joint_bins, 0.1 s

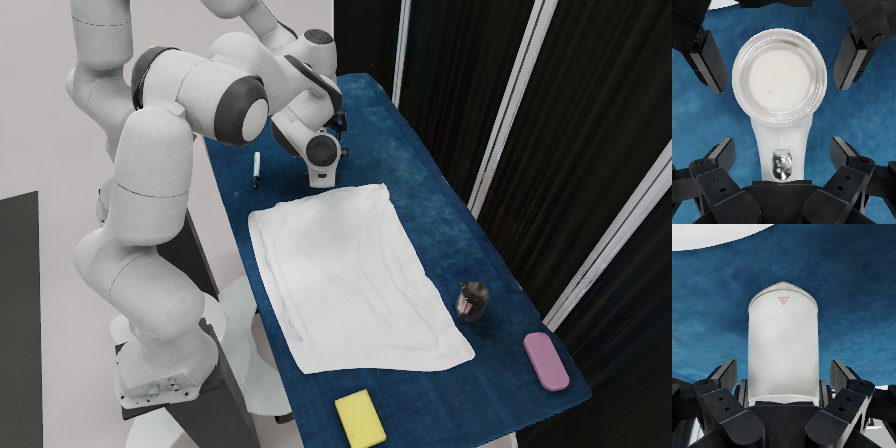R joints 34 29 9 -118 110 161 -1, 477 191 70, 22 67 -71, -95 32 1, 85. L joints 28 16 -26 -138 14 151 54, 497 250 66, 0 0 -100, -94 33 0, 85. Camera 160 -769 1055, 21 57 -79, 94 -35 0

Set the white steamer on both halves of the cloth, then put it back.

128 128 128 128 128 128 128 242 128 128 128 128 128 128 128 242
